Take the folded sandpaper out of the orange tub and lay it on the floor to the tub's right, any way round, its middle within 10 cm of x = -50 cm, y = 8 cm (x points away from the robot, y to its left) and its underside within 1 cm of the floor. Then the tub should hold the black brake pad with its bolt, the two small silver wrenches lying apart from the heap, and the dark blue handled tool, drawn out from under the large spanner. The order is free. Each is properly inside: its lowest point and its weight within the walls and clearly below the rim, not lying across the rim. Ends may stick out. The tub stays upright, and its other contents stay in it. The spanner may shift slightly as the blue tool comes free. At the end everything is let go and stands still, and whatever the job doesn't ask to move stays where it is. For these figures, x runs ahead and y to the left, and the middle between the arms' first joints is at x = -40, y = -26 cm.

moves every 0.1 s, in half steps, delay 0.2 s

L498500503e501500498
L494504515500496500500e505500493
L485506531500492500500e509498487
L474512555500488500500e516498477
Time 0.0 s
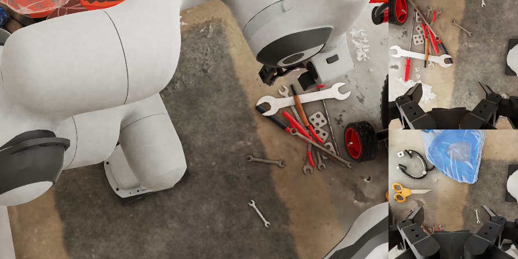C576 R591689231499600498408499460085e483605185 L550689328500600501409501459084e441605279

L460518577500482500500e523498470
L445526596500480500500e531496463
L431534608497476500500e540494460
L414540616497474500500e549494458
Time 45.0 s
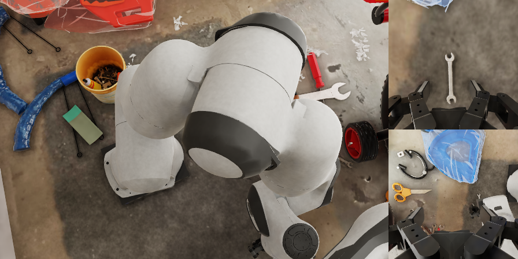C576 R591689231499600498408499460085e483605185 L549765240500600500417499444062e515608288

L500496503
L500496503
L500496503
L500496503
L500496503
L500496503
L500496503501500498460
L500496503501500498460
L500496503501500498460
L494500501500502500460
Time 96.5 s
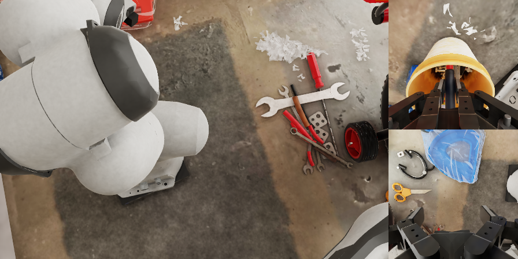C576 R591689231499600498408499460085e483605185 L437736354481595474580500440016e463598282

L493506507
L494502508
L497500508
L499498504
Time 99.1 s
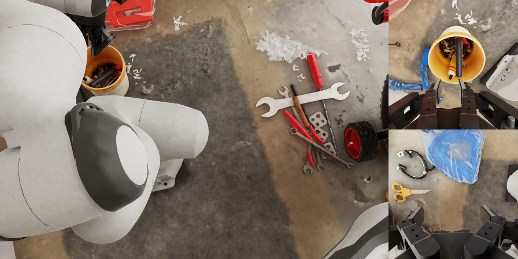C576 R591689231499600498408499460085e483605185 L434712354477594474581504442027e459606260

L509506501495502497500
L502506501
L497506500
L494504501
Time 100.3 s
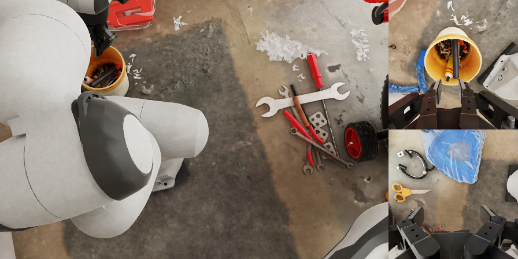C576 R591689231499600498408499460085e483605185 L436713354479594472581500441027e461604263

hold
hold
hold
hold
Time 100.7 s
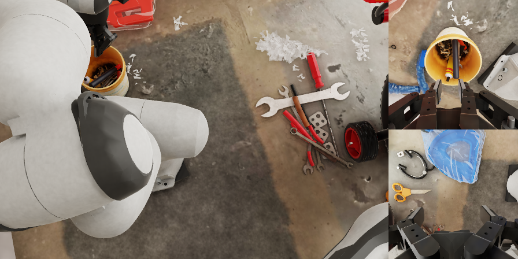C576 R591689231499600498408499460085e483605185 L436713354479594472581500441027e461604263

hold
hold
hold
hold
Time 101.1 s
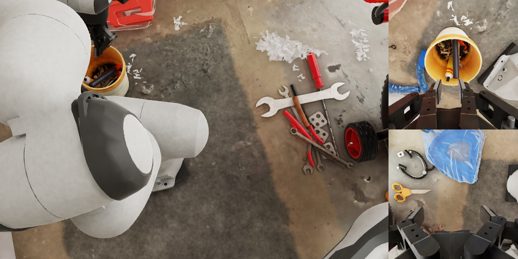C576 R591689231499600498408499460085e483605185 L436713354479594472581500441027e461604263

hold
hold
hold
hold
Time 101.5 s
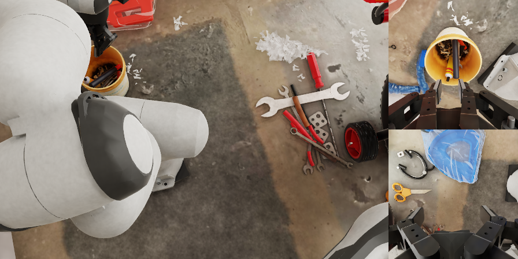C576 R591689231499600498408499460085e483605185 L436713354479594472581500441027e461604263

done
